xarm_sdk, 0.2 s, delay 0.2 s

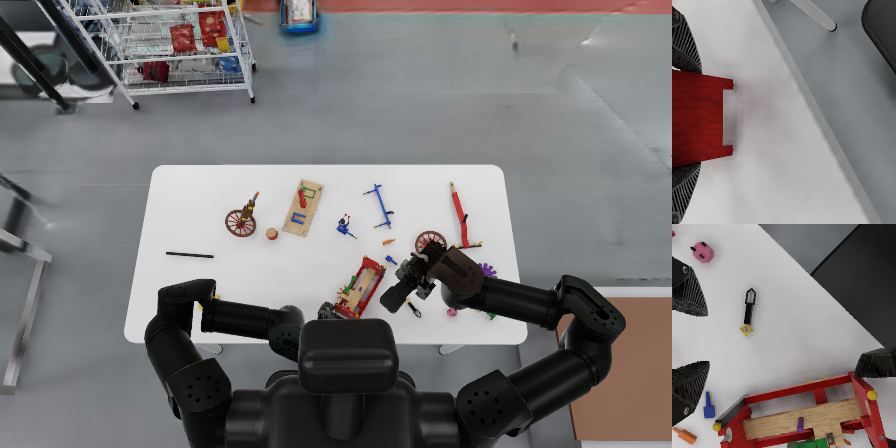R 328 -188 147, 2 -1 -100, 69 73 1, 41. L 274 -15 37, 44 -25 -86, 50 86 0, 74. Camera 29 1 1346, 37 1 -93, 1 -100 -1
right.set_servo_cartesian([327.9, -187.6, 146.8, 179.6, 1.2, 136.5])
right.set_gripper_position(369)
left.set_servo_cartesian([274.2, -15.2, 37.1, 179.7, 30.1, 149.6])
left.set_gripper_position(672)

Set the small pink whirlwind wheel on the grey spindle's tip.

right.set_servo_cartesian([310.7, -237.2, 133.3, 180.2, 0.5, 132.6])
right.set_gripper_position(370)
left.set_servo_cartesian([272.3, -16.6, 37.1, 179.7, 30.2, 149.6])
left.set_gripper_position(298)
